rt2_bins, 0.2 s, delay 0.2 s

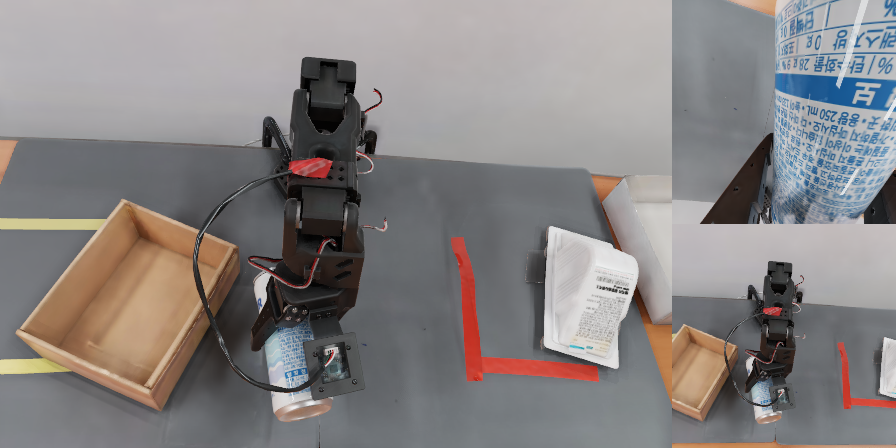R 240 -20 98, 21 -1 -98, 25 -97 6, 52. Camera 427 -35 570, -55 9 -83, 2 100 10

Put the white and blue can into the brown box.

0 123 107 131 127 127 110 230
